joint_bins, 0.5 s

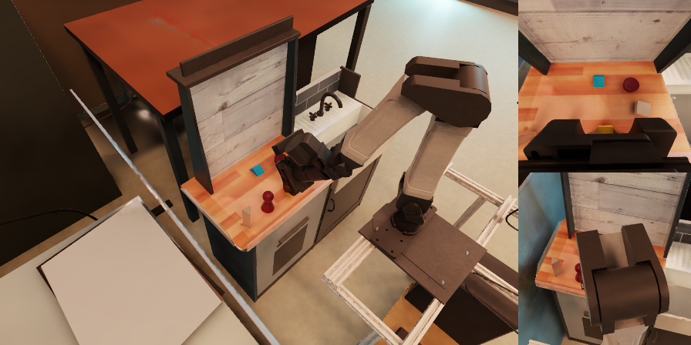R joints 26 94 25 18 17 20, 291 100 25, 68 0 -73, -1 -100 0, 26. Camera -52 532 735, 48 -43 -76, -67 -74 0

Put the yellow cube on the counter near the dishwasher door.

129 128 127 129 129 129 190
